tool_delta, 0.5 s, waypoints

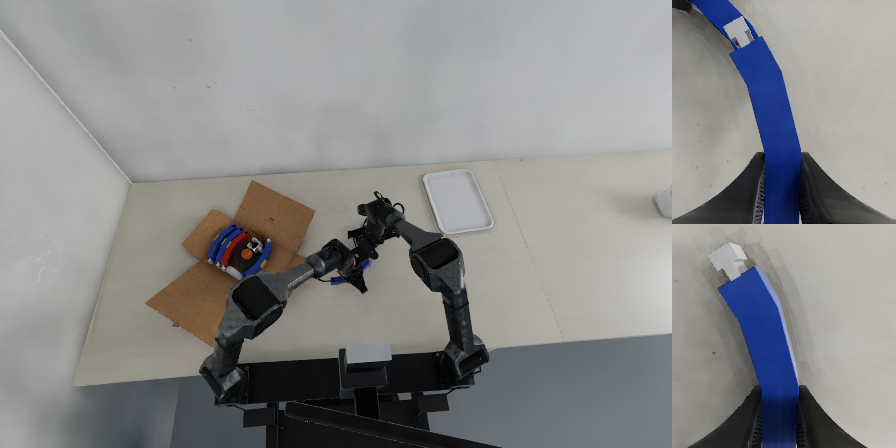R 119 1041 504, 0 100 0, 100 0 3, 18. L 54 1000 381, 22 97 14, 52 0 -85, 18. Camera 1070, 0 87 49, 100 0 0

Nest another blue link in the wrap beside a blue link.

R500500498500500501482 L439440460502496485482
